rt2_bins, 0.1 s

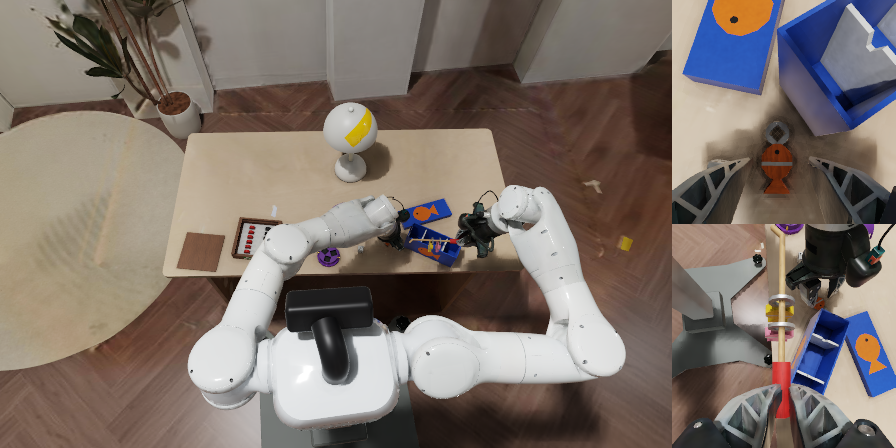R 337 -365 236, 13 33 -94, 99 -11 10, 12. L 453 -221 34, 15 -32 -94, -90 -44 0, 39. Camera -133 0 1251, 47 -3 -88, -6 -100 0

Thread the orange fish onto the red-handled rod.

0 128 128 128 128 128 128 255 128 128 128 128 128 128 134
